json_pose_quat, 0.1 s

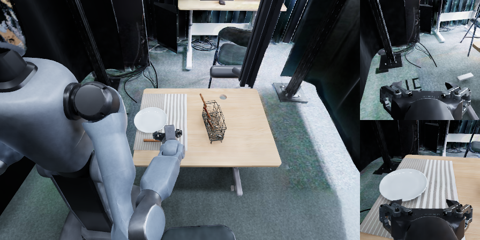R 292 -325 101, 77 23 -59, 26 -97 -3, 103. L 415 228 87, 79 -9 -61, -14 -99 -3, 103. Camera -376 -466 1019, 63 6 -77, 10 -99 0
{"right": {"position": [0.292, -0.325, 0.101], "rotation": [0.074, -0.885, -0.109, -0.447], "gripper": 0.103}, "left": {"position": [0.415, 0.228, 0.087], "rotation": [0.017, 0.894, -0.070, 0.442], "gripper": 0.103}}

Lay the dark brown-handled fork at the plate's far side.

{"right": {"position": [0.291, -0.327, 0.107], "rotation": [0.078, -0.884, -0.129, -0.442], "gripper": 0.095}}
